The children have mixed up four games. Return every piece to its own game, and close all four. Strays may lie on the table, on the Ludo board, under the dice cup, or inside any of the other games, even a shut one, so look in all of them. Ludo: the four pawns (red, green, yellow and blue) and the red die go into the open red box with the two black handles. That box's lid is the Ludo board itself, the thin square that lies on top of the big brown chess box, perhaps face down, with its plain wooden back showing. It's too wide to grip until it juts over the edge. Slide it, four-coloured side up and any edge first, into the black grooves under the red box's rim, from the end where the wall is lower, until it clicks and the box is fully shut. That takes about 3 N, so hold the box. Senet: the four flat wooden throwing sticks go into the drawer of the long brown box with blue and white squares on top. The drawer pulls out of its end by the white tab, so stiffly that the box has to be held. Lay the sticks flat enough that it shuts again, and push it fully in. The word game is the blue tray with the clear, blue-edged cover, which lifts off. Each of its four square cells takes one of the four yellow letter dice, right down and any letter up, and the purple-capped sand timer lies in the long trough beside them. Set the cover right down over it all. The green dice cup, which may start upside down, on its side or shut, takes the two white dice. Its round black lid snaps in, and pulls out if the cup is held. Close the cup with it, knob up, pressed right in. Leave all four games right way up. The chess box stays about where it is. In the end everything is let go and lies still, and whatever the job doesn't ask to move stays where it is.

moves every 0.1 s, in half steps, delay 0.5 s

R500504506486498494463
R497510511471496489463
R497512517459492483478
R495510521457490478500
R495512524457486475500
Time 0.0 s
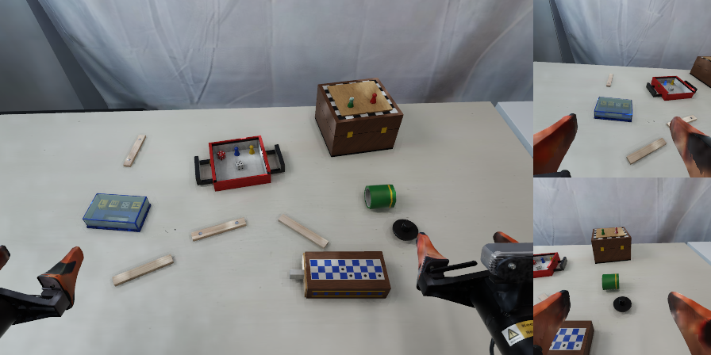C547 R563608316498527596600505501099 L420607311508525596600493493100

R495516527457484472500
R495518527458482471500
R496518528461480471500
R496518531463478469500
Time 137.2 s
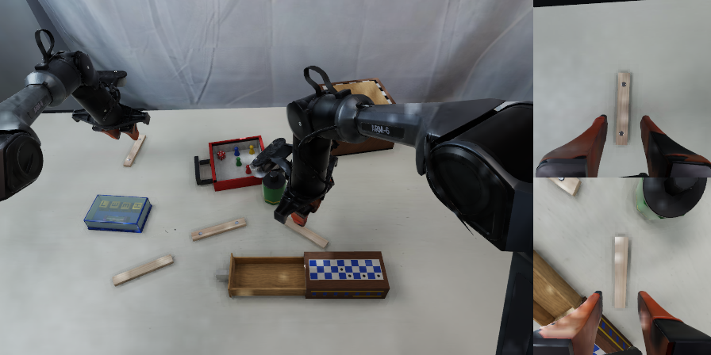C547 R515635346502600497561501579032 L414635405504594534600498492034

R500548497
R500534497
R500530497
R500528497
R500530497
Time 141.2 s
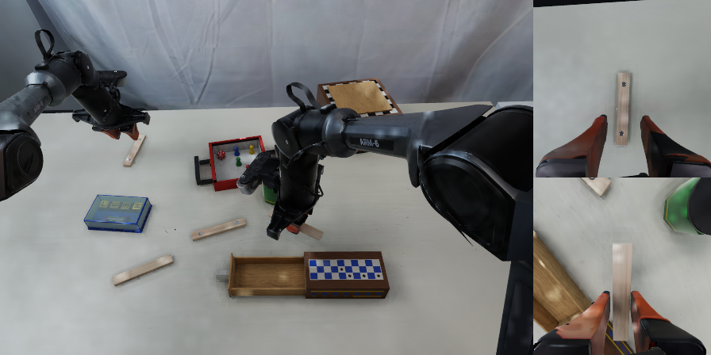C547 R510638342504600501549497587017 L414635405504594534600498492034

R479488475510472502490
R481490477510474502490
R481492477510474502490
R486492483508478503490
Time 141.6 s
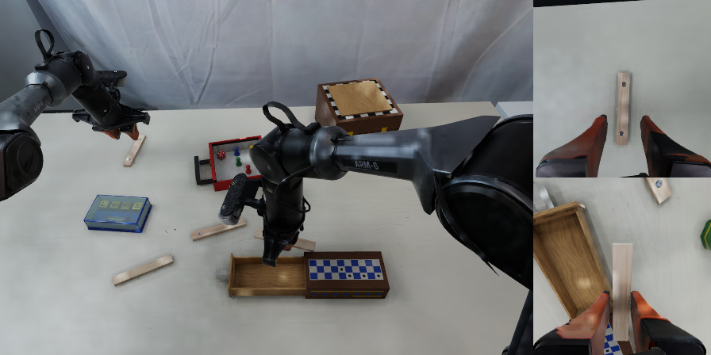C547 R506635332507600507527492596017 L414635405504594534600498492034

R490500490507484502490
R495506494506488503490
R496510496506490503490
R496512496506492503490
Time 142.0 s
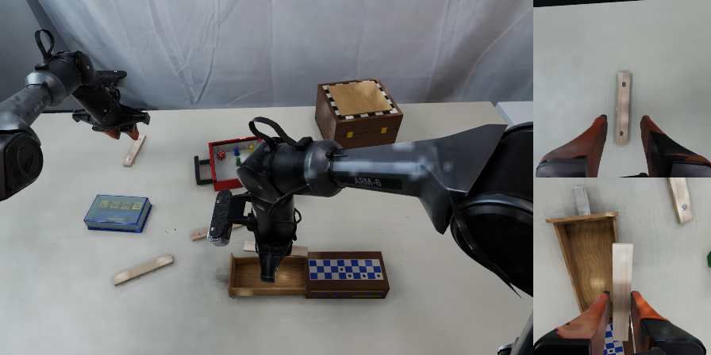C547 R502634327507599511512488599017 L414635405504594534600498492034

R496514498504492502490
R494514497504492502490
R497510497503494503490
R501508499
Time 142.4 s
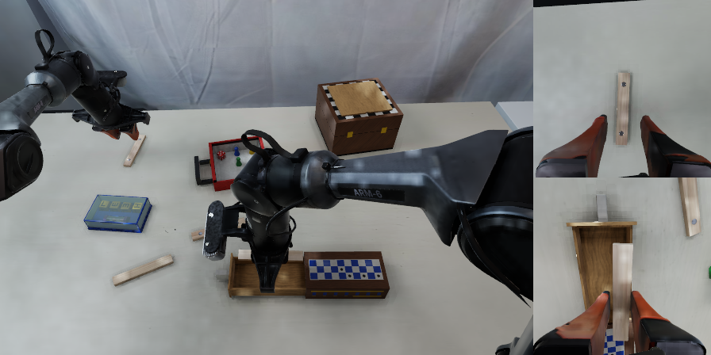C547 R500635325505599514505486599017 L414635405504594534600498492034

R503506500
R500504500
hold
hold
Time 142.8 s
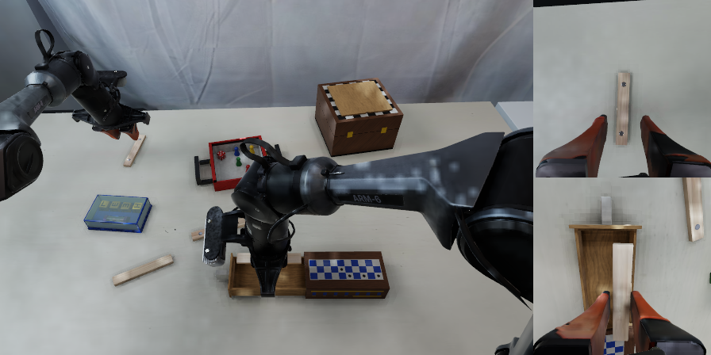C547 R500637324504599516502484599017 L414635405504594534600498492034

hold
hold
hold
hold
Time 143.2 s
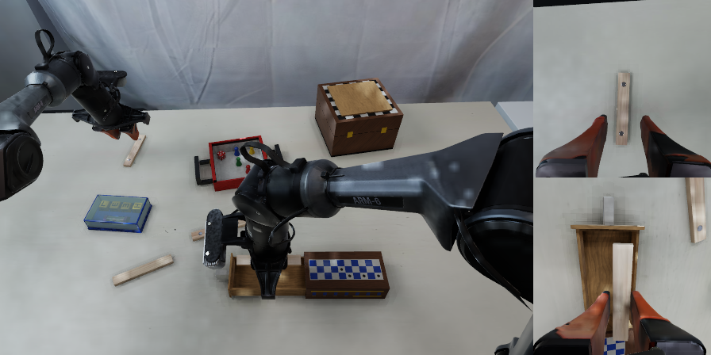C547 R500637324504599516501484599017 L414635405504594534600498492034

hold
R500508500
R500514500501498501490
R500518500
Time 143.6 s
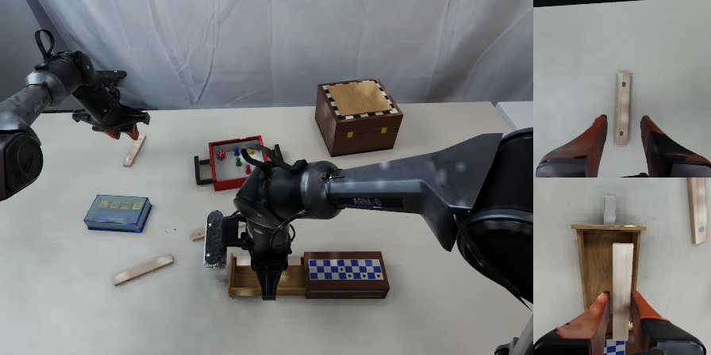C547 R500638324503599516500484599017 L414635405504594534600498492034

R500520500
R500522500
R501524499
R501520499
R500514500
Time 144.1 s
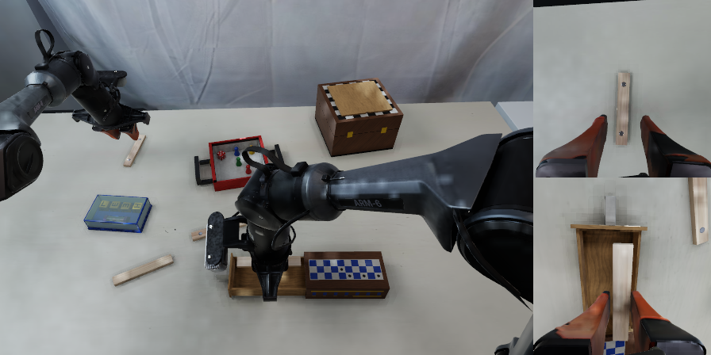C547 R500639324502599517499483599017 L414635405504594534600498492034

R500508500
R500506500
R500506500
R501506499
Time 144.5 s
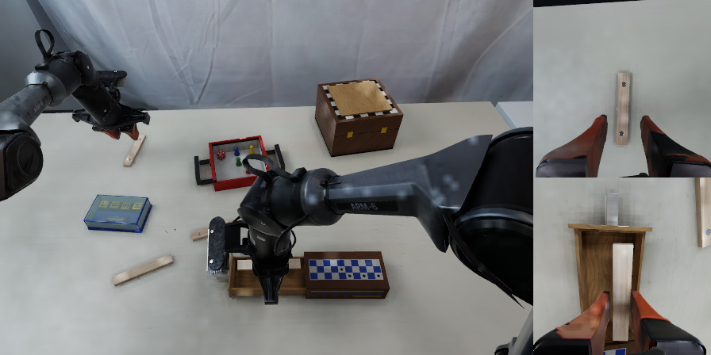C547 R500641324502598517498483598017 L414635405504594534600498492034

hold
R500502500499502501514
R500502500499502501507
hold
hold
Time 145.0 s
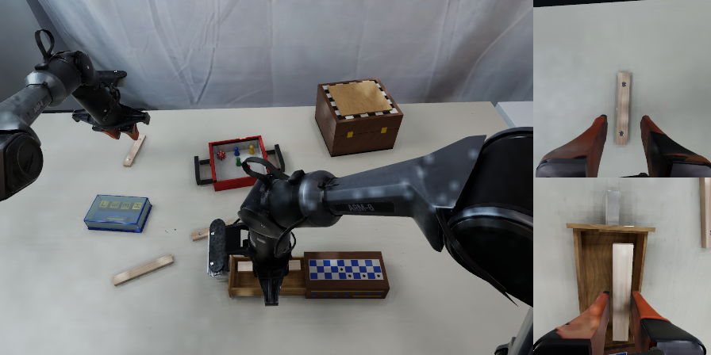C547 R500643324502598517498483598017 L414635405504594534600498492034

hold
hold
hold
hold
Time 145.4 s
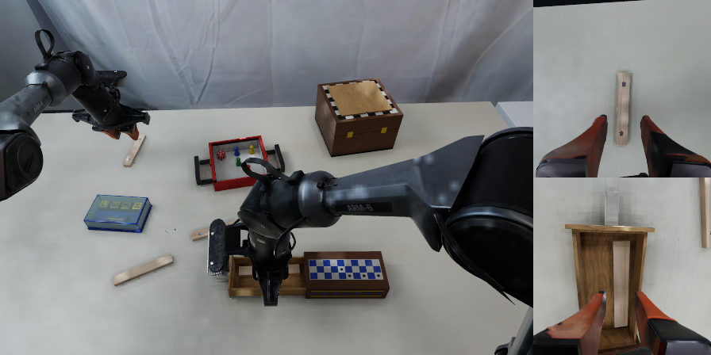C547 R500643324502598517499483598025 L414635405504594534600498492034

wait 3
R501478501 L500522506
R501460501 L498540510
R503450500 L498550510
R500452503 L498540507
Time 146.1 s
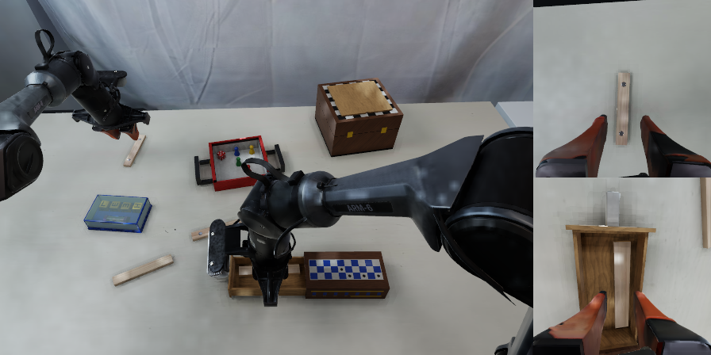C547 R499643324502599517499483599024 L414635405504594534600498492034

R498454504 L498528507
R498458504 L498520507
R498458504 L498518507
R498460504 L500516506
R498462504 L498516504
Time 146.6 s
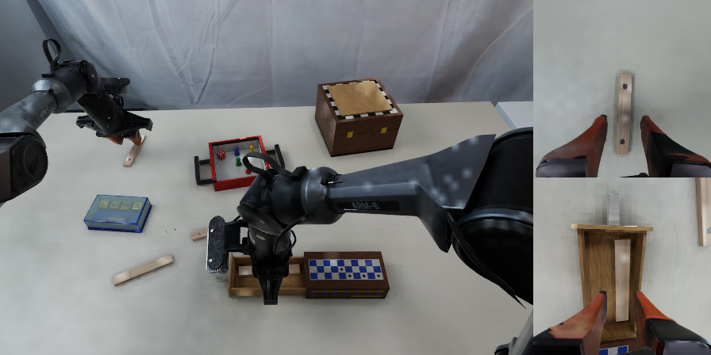C547 R500640324502599516499484599024 L414641406504594533600498493034

R500464503 L498516504
R501464504 L498516504
R500466506 L500514503
R500472506 L500508503
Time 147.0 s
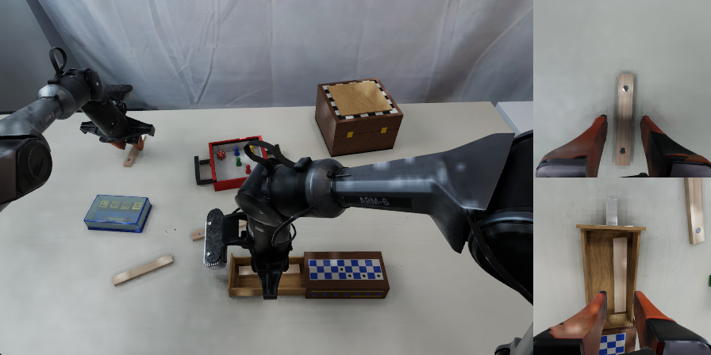C547 R500636324502599516499484599023 L414645407504594533600498492034

R500478506
R501480504
R500480506
R500482506
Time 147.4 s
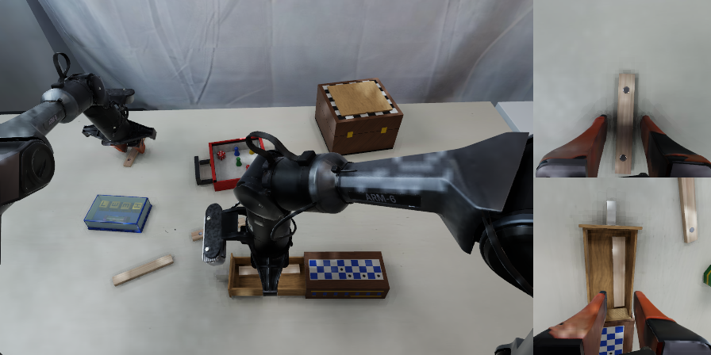C547 R500632324502599516499484599023 L414648407504594533600498492034

R498486504
R500492503
R501496501
hold
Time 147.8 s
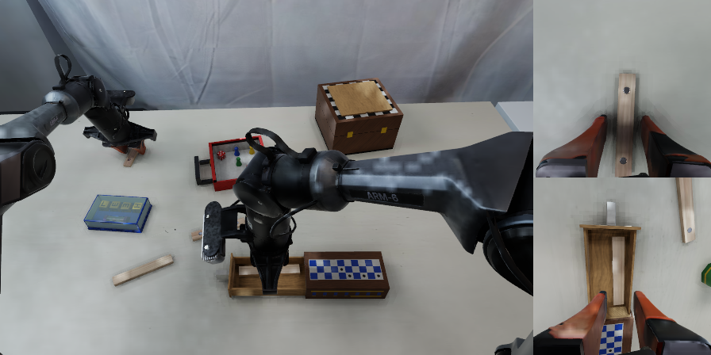C547 R499631324502599516499484599023 L414649408504594533600498492034

hold
hold
hold
L500500500501498501466
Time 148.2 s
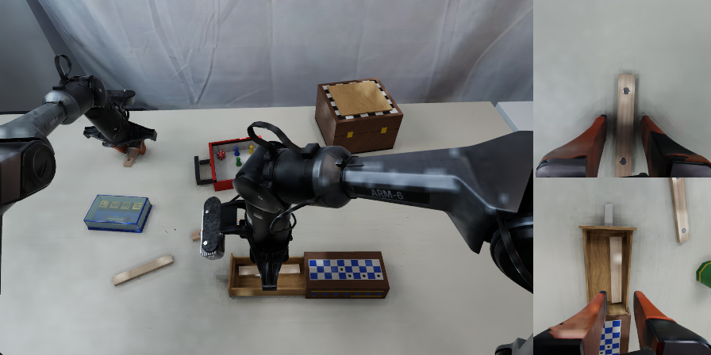C547 R499630324502599517499483599023 L414649408504594533600498492034

L499498501501498501466
L500500500500500500481
L500500497499500501483
L500500497499500501483
L500500497499500501483
hold
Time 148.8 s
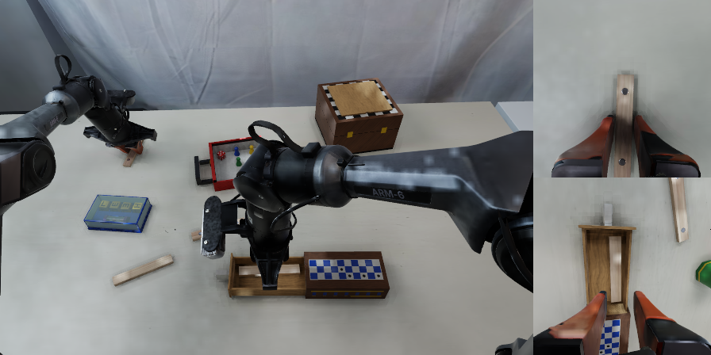C547 R499629324502599517499483599023 L414649408504594534600498492019

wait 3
R530500499497496497540 L502472496
R561502497493492493540 L503444492
R569506495492490491540 L502436493
R577510491489492491534 L522438479499508499490
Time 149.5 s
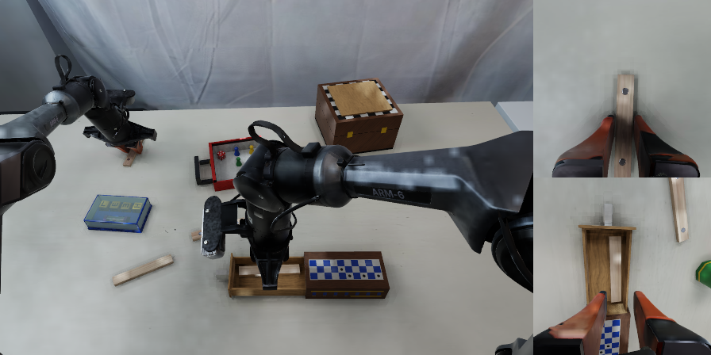C547 R499629324502599517499483599023 L413649408504594534600499493018

R582510488487492493520 L542452463494516497490
R588510488487492493506 L557464449492524497490
R591510488489494494500 L570480440490528495490
R591510488489496494500 L572488437490530495490
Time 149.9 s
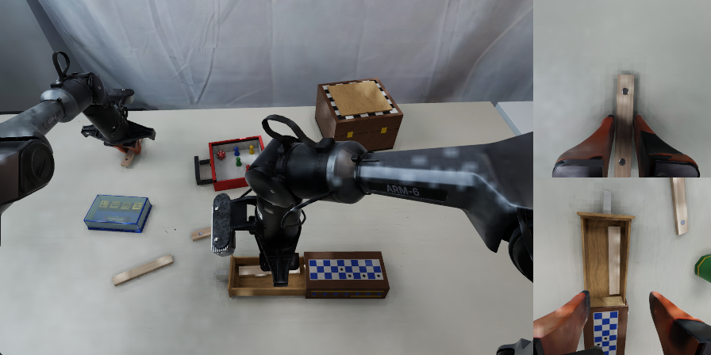C547 R504628325502599516497484599064 L413646406503595532600499493018

R592512487487498495500 L572492437490530495490
R563510488492498497500 L552492462496520496490
R561510486490500498500 L552492462496520496490
R568508488490502501500 L558492453495524494490
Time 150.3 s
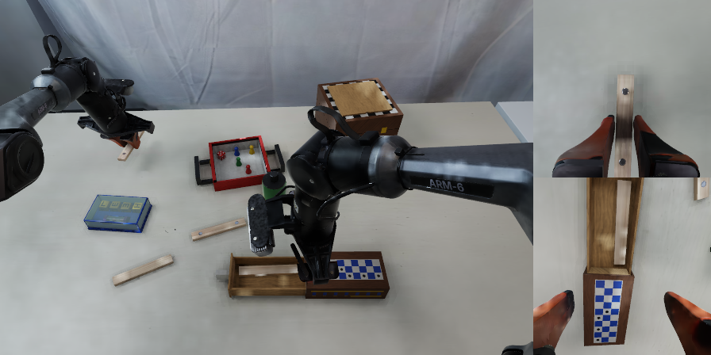C547 R517629325505599511493489599091 L418638400506596528599498486018

R584510487490504501500 L567492442495528494490
R560510488492502500500 L553492460497522494490
R553510486492504500500 L553492460497522494490
R556508486493508501500 L558492453497524494490
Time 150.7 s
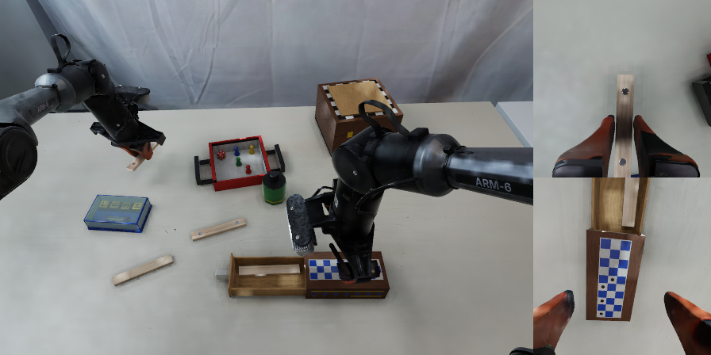C547 R530629324506600507492494599091 L427637391511597521596495473018

R565508485491510503500 L565492441497528494490
R547508486493506501500 L553492460500522494490
R523508486493502501500 L552492462502522493490
R507508487 L556492458502524493490
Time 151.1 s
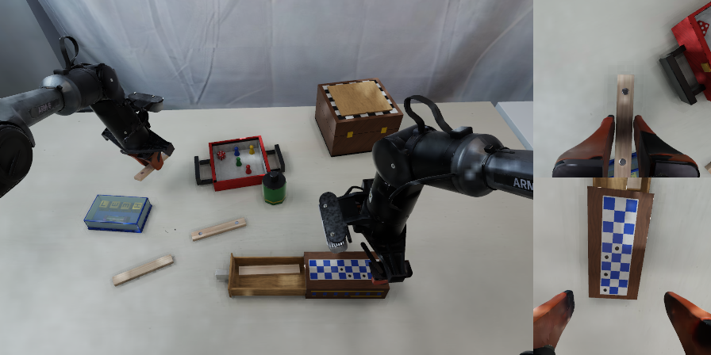C547 R541630324505600504494497600091 L435637383515598515592492462018

R502508487 L565492447500530494490
R502508487 L552492462500522494490
R503508489 L553492460502524493490
R502506490 L558492453502526493490
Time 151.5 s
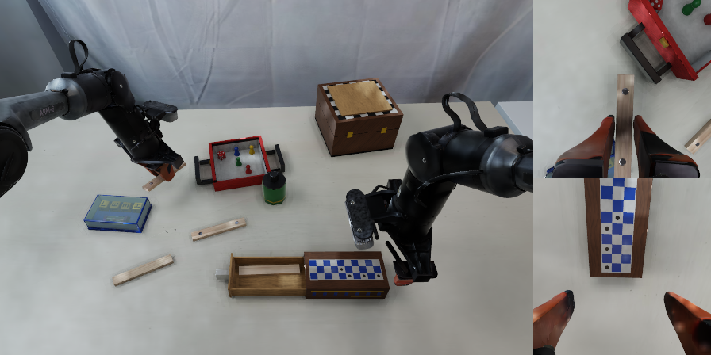C547 R550630323503600502499498600091 L443636374518598510586489450018

R500504494 L564492445500530492490
R500502497 L572492440500532492490
L571492438502534490490
L568492441503532492490
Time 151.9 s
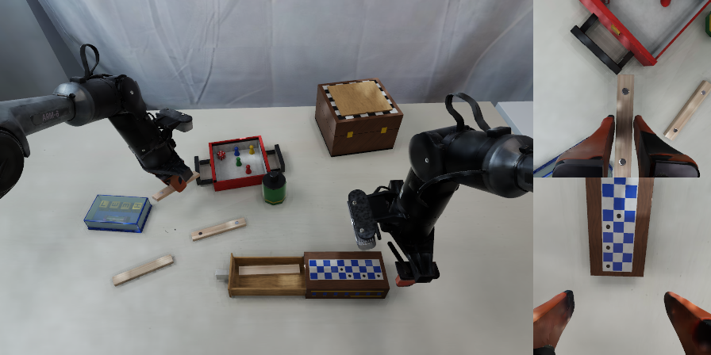C547 R550630323503600501499499600091 L450636367521598506579487440018

L568492441503534492490
L570492440503534492490
L565492444502532490490
L567492442503532489490
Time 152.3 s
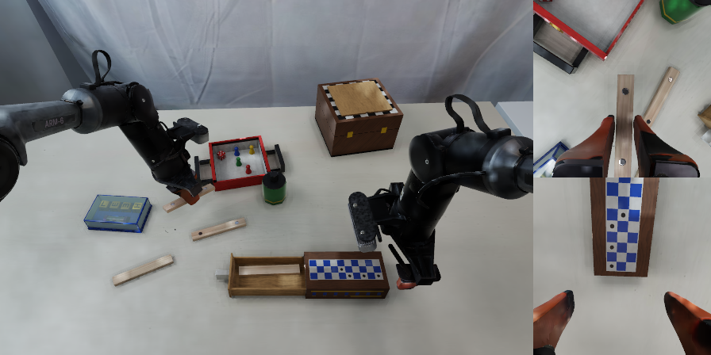C547 R550630322503600500499500600091 L459635357524597500568483429018

L567492440503534489490
L562492444505532490490
L564492442505532490490
L565492441503534489490
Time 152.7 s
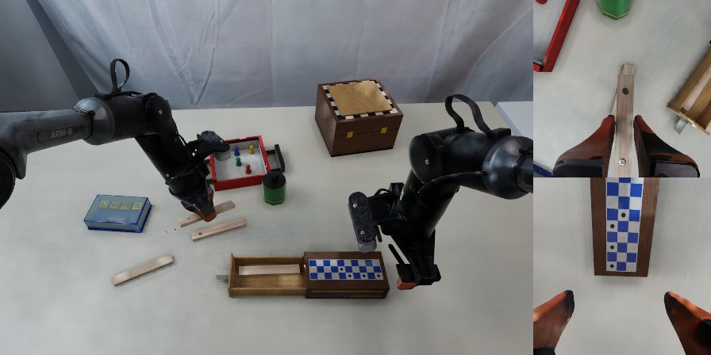C547 R550630322503600500499500600091 L469634347527596495553481417018

L559492446503530489490
L558492448503530489490
L554494452505526490490
L549494456505524490490
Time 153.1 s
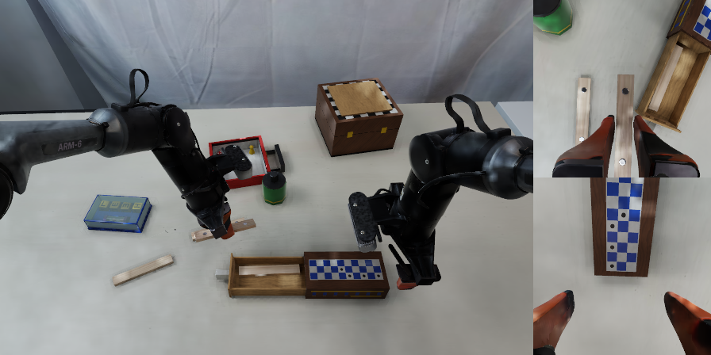C547 R550630322503600500499500600091 L479634338529595491536480409018

L542494463503520492490
L529494475502514493490
L523502484502510493490
L520510486502508493490
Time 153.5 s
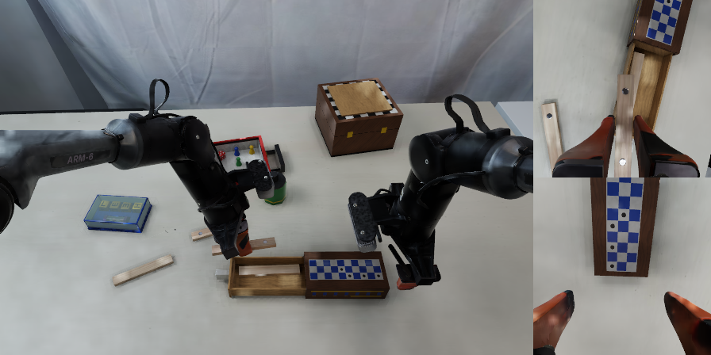C547 R550630322503600499499501600091 L487633329531594486519480404018

L519514488502508493490
L517516489502506496490
L516516491500506497490
L514518489500506497490
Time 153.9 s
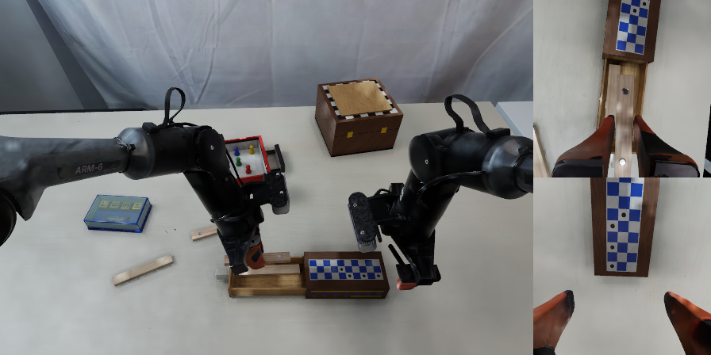C547 R550630322503600499499501600091 L493633324532593484509480402018

L514520489499506496490
L513516490
L510510493
L507506496
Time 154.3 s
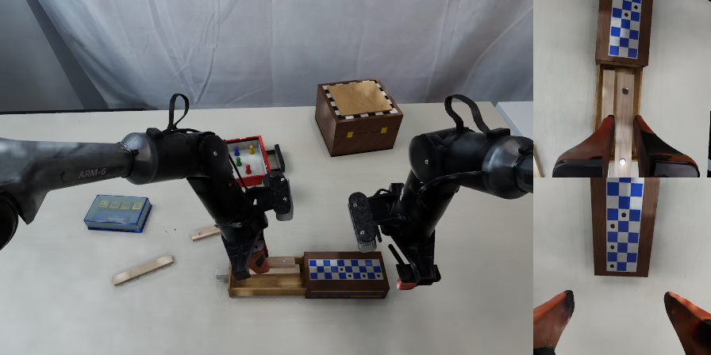C547 R550630322503600499499501600091 L495634323534593484505481402018

L507504496
L507504496
L507504496
L506504497
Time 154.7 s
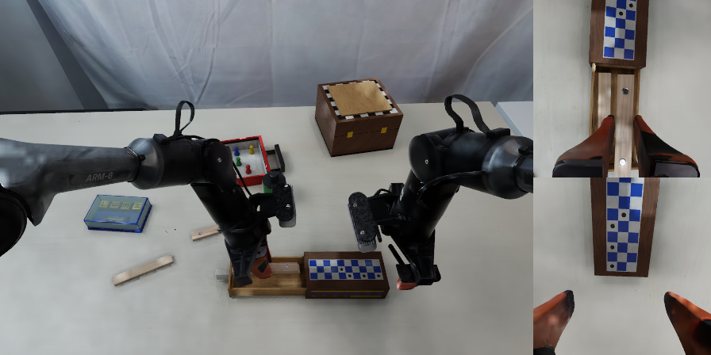C547 R550630322503600499499501600091 L496636322534593483502481402018

L504504499
hold
hold
hold
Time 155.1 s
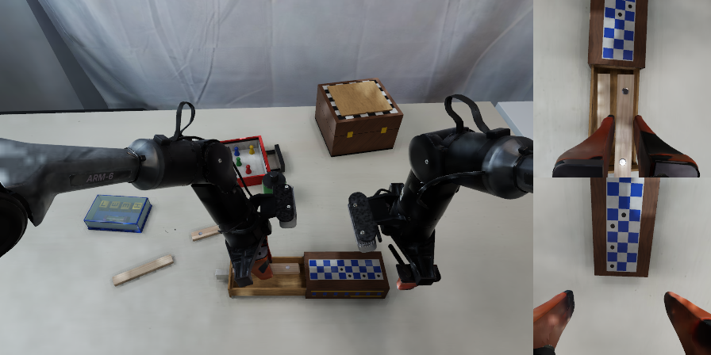C547 R550630322503600499499501600091 L496636322534592483502481402018

hold
L504506502
L507514502500500497490
L508516503
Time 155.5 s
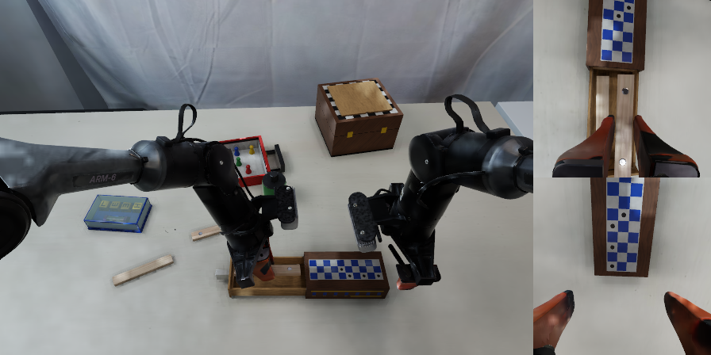C547 R550630322503600499499501600091 L497637321535592483502481402018

L506518503
L503518500
L500518500
L500516500
L500510500
hold
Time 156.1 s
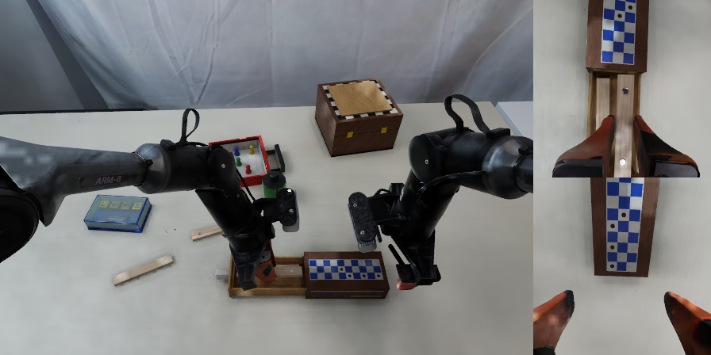C547 R550630322503600499499501600091 L498639321536592483501481402018

hold
hold
hold
hold
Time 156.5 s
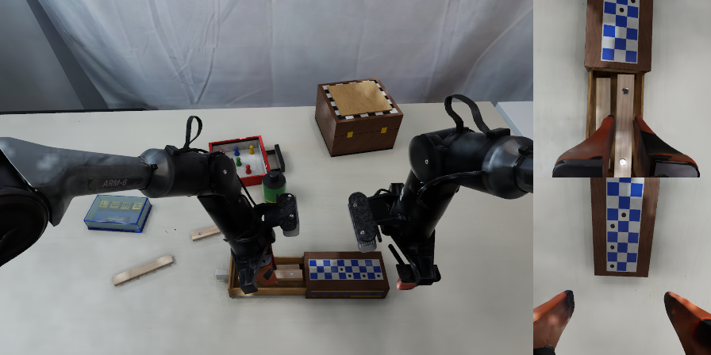C547 R550630322503600499499501600091 L498642321536592483501481402018

L500500500501500499514
L500500500501500499505
hold
hold
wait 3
